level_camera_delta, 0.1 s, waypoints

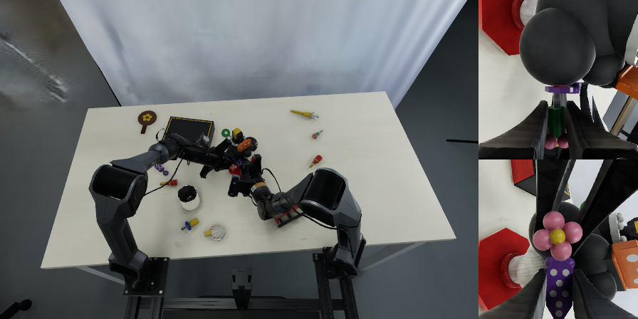R 6 824 489, -33 34 88, 24 -87 43, 19. L -38 807 481, 73 67 13, 58 -71 39, 13. Camera 934, -1 85 53, 100 1 0

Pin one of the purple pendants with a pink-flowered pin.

R499500498500500500486 L499501503501501501488
